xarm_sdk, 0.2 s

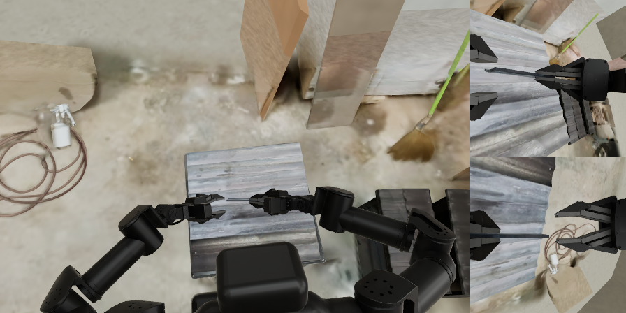R 383 -46 196, 30 74 -60, 93 -9 35, 5. L 372 74 217, 21 -77 -60, -94 0 -34, 38. Camera 59 34 1376, 39 -2 -92, -10 -100 -2
right.set_servo_cartesian([382.8, -45.9, 196.5, 149.9, -46.1, 106.9])
right.set_gripper_position(40)
left.set_servo_cartesian([372.5, 74.0, 217.4, -150.6, -46.7, -112.3])
left.set_gripper_position(299)

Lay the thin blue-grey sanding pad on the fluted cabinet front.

right.set_servo_cartesian([330.1, -97.2, 176.2, 155.2, -48.8, 87.4])
right.set_gripper_position(0)
left.set_servo_cartesian([368.3, 95.8, 228.8, -150.7, -46.3, -112.0])
left.set_gripper_position(303)
